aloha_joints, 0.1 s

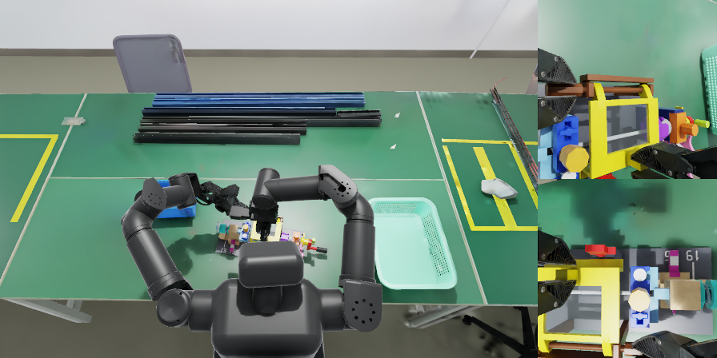R joints -106 -9 109 -95 -109 71 -7, 352 17 154, -3 0 -100, 99 -16 -3, 18. L joints 77 146 33 -80 66 -20 -40, 459 94 122, -10 -69 -72, -99 16 -1, 16. Camera -161 -12 1384, 54 1 -84, 1 -100 -1
[1.337, 2.543, 0.576, -1.389, 1.157, -0.349, -0.705, 0.15, -1.845, -0.155, 1.906, -1.664, -1.905, 1.240, -0.115, 0.17]

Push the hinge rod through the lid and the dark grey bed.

[1.336, 2.551, 0.580, -1.398, 1.160, -0.343, -0.698, 0.00, -1.845, -0.155, 1.906, -1.664, -1.905, 1.240, -0.115, 0.00]
